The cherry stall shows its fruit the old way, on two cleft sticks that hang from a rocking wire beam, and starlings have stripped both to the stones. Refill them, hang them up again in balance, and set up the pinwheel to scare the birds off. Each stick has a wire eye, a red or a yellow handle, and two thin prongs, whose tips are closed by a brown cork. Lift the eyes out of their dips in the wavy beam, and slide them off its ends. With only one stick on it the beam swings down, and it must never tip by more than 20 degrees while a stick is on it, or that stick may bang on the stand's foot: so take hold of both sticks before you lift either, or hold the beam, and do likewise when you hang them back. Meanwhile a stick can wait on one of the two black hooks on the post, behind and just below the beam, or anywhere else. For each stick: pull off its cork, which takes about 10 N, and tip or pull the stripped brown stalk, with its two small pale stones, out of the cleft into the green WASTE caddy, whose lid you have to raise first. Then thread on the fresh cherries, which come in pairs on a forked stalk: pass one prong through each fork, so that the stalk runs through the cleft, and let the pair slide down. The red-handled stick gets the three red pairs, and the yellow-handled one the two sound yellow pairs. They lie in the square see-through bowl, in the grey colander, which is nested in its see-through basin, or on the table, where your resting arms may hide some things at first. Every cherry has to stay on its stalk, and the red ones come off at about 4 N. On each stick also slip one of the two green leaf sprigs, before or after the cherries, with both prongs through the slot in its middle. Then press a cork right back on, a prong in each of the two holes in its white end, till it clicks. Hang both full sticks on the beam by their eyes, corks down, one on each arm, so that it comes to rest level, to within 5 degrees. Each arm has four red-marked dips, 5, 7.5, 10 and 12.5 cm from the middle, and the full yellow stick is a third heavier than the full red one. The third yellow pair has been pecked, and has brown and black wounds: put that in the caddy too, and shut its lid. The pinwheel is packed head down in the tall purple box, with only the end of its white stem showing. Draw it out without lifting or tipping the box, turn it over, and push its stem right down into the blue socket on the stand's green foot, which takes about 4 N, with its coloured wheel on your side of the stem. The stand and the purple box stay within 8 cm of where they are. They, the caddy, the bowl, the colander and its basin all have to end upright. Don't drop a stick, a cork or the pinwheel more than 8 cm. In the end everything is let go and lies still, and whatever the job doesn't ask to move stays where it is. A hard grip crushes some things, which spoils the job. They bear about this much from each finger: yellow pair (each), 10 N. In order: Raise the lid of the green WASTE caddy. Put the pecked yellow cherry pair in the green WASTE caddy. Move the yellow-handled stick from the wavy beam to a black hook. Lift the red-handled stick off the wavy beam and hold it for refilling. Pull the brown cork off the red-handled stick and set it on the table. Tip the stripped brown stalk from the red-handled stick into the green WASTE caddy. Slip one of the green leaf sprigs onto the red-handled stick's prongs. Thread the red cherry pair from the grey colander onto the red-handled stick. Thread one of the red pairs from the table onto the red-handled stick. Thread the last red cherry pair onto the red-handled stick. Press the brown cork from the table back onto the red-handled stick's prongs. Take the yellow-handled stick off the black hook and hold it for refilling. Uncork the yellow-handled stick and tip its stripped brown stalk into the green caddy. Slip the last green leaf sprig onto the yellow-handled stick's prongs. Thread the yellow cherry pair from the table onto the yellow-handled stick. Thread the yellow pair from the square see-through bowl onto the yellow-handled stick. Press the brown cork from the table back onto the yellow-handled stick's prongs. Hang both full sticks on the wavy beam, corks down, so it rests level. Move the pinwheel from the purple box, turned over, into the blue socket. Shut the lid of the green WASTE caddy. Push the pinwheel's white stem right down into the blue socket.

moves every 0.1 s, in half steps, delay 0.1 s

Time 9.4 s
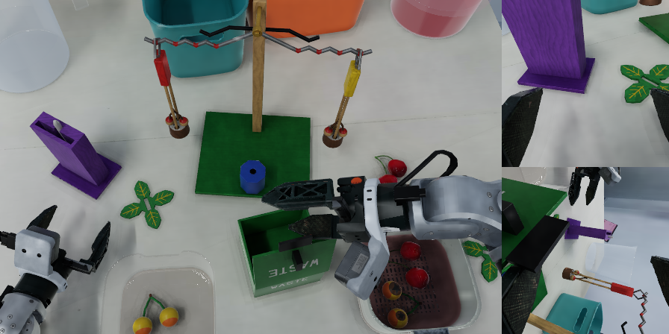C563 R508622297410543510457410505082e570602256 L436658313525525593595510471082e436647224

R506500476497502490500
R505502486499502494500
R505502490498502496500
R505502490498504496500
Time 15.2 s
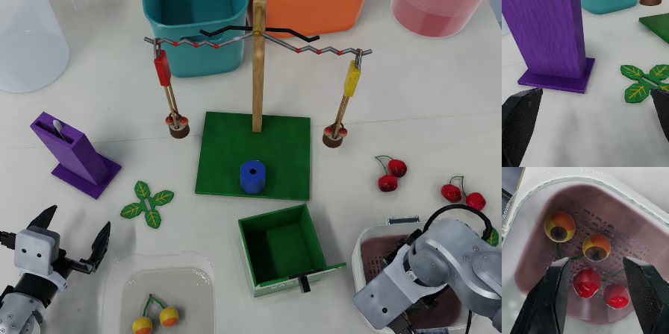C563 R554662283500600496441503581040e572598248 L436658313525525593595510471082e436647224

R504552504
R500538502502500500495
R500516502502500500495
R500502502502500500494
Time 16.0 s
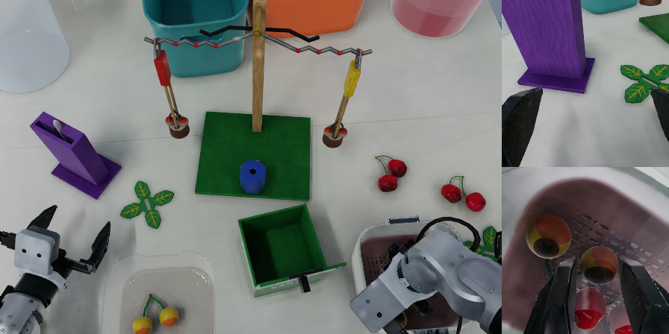C563 R554669284501600498441502581028e572601249 L436658313525525593595510471082e436647224

hold
hold
hold
R500456500
R500410500
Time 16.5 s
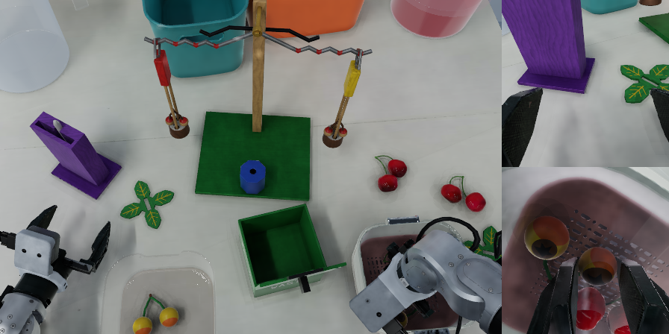C563 R555667284502600498442503581027e572599248 L436658313525525593595510471082e436647224

R496376504
R486374503500500504500
R472398524506514503500
R460418543512528499500
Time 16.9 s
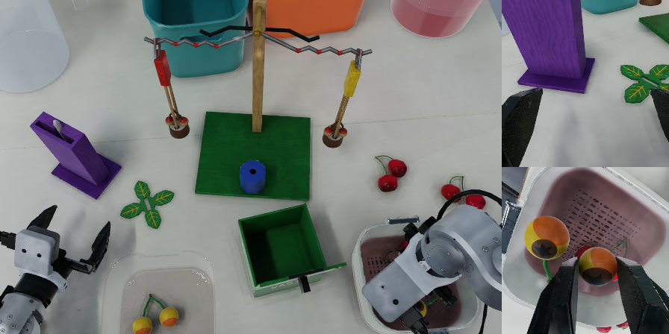C563 R554647285503600499443502582027e571594247 L436658313525525593595510471082e436647224

R452444560516538497500
R456454562517542493500
R478476540511530493500
R481494528503532490500
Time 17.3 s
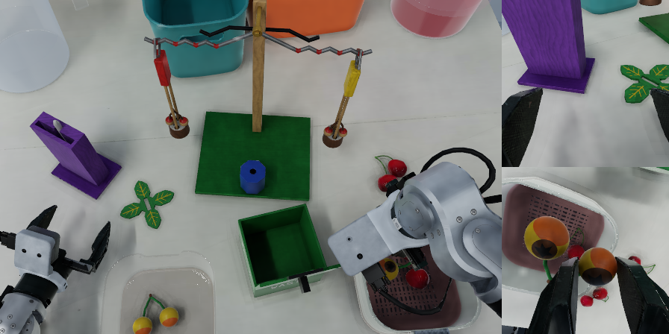C563 R544636296504599512458491590027e568596256 L436658313525525593595510471082e436647224

R471502532503536492500
R469490533509528493500
R466502521505528494500
R448504515507526495500
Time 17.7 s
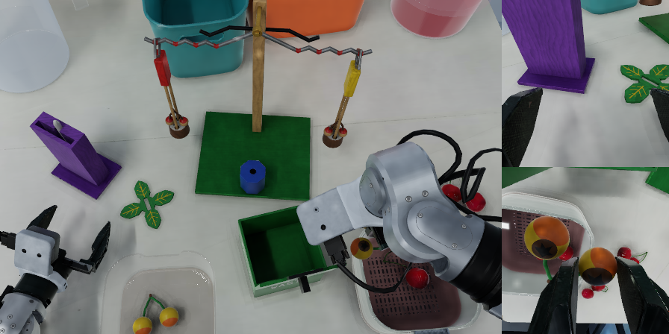C563 R539636299511599511474492596027e562593265 L436658313525525593595510471082e436647224

R428500518511524495500
R431506506511522495500
R434510496508516497500
R436512492506510499500
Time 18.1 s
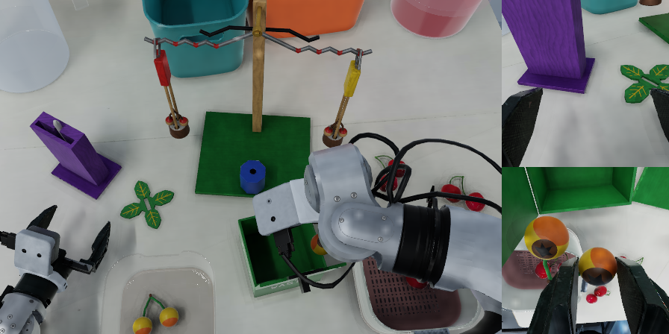C563 R525638300515598513482490598027e552591274 L436658313525525593595510471082e436647224

R452506496506508501500e450484522
R464510499506506501500e459488514
R474516496502506500500
R476520498
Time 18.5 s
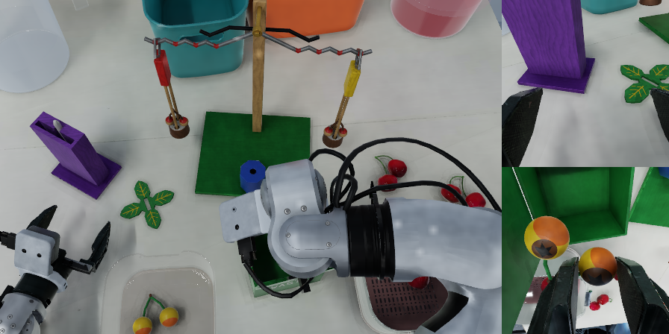C563 R518641298516598514485488598027e544591278 L436658313525525593595510471082e436647224

R480516500504504500500
R482510502
R482508502
R482506504
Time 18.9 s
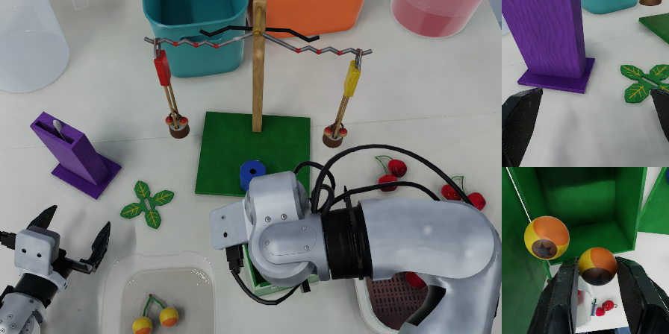C563 R516644297517597514487488598027e540593280 L436658313525525593595510471082e436647224

R482506504e482496504
R481504506506502503500e482494504
R486502499
R490498503
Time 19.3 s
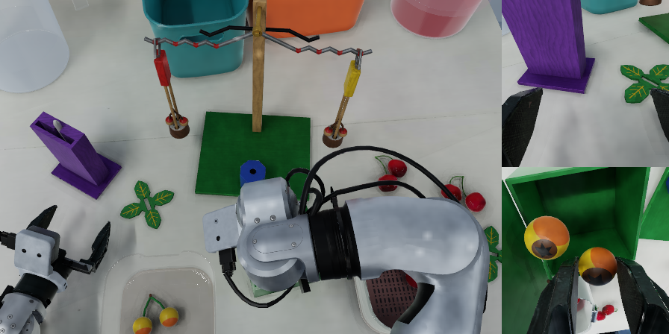C563 R514646297517597514488488598027e538593281 L436658313525525593595510471082e436647224

R491494505
R491494505
R491494505
R493492505
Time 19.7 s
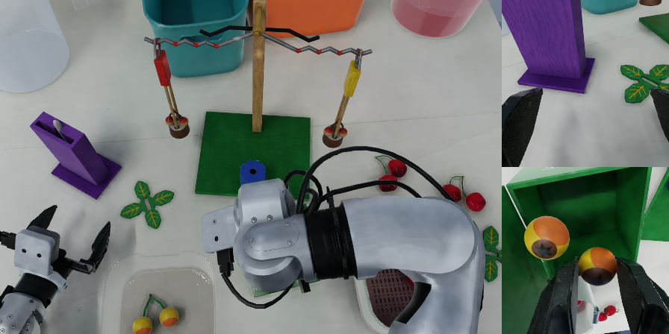C563 R513646297517597515488487599027e538593281 L436658313525525593595510471082e436647224

R494494503
R496496504
hold
hold
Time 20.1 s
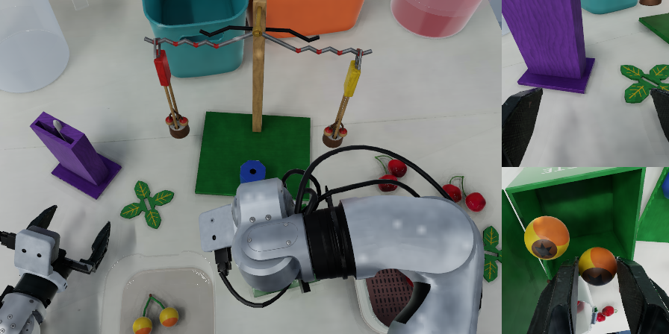C563 R513645298517597516488486598027e537593281 L436658313525525593595510471082e436647224

hold
hold
R500522502
R500542504
R500536504
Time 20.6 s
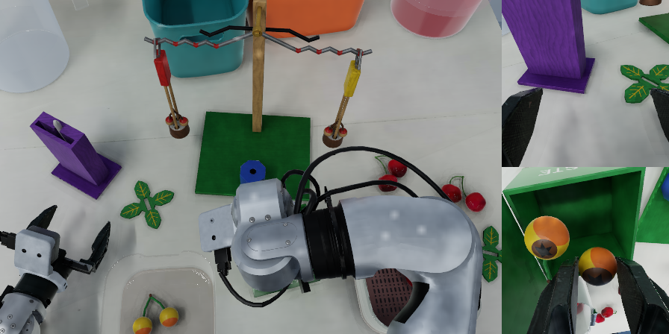C563 R512649298517597515487487598027e537595282 L436658313525525593595510471082e436647224

R499532506
R501534506
R502540504
R502522504
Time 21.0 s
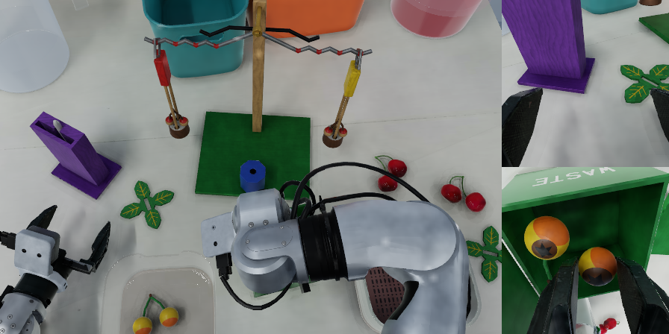C563 R513655298517597515488487598027e537600283 L436658313525525593595510471082e436647224

R500518504
R500518502
R500522502
R500518502
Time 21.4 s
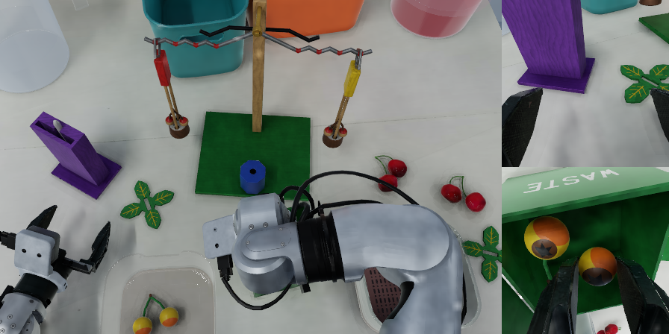C563 R512658299516597516488486598027e537603283 L436658313525525593595510471082e436647224

R500518502
R500518502
R500518500
R500512500500498500509
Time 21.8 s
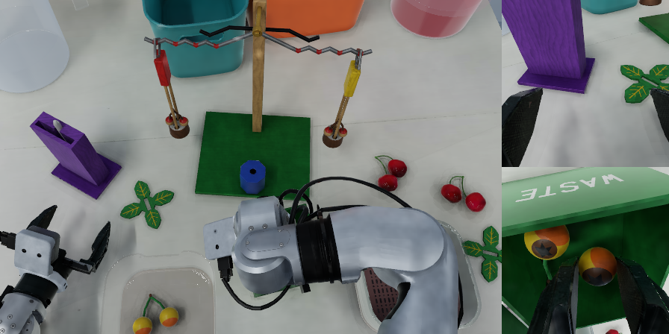C563 R512661299516597516488486598028e537606283 L436658313525525593595510471082e436647224

R500506498500500500509
R500504500500500500506
R502504498
hold
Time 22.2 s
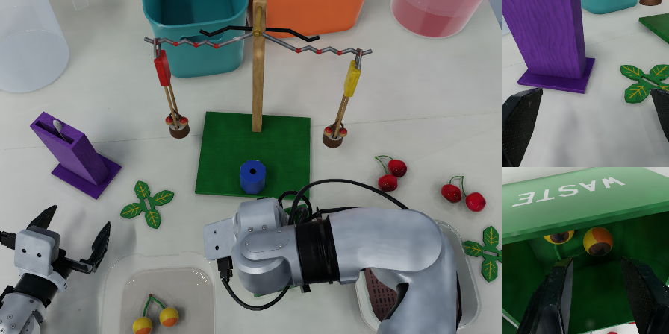C563 R512661299516597516488485598035e537606283 L436658313525525593595510471082e436647224

R502504498
R500502498
hold
hold
